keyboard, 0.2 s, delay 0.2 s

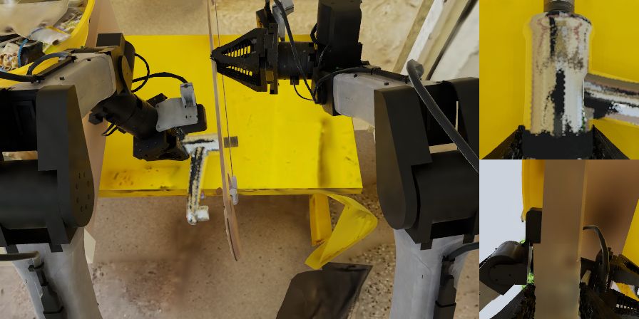R -35 531 471, -99 8 8, 9 99 13, 33. L -113 685 409, 51 86 4, 10 -1 -99, 42. Camera 709, -1 87 49, 100 1 0

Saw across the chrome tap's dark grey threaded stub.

R> f13 w1 x33 L> x42
